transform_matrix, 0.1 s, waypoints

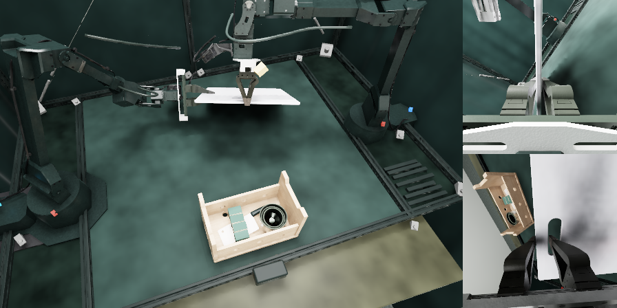R 43 -57 202, -52 18 -83, 78 -28 -55, 24. L 186 4 110, -17 -98 -9, -55 17 -82, 6. Camera -461 150 705, 56 -19 -81, -31 -95 1
right matrix: 0.336 0.784 -0.523 0.043 0.942 -0.281 0.184 -0.057 -0.003 -0.554 -0.833 0.202; gripper: 0.024
left matrix: -0.816 -0.552 -0.170 0.186 0.091 0.168 -0.982 0.004 0.571 -0.817 -0.087 0.110; gripper: 0.006

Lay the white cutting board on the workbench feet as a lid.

right matrix: 0.327 0.786 -0.525 0.044 0.945 -0.271 0.183 -0.058 0.001 -0.556 -0.831 0.203; gripper: 0.033
left matrix: -0.817 -0.553 -0.164 0.187 0.082 0.170 -0.982 0.004 0.571 -0.815 -0.093 0.110; gripper: 0.000
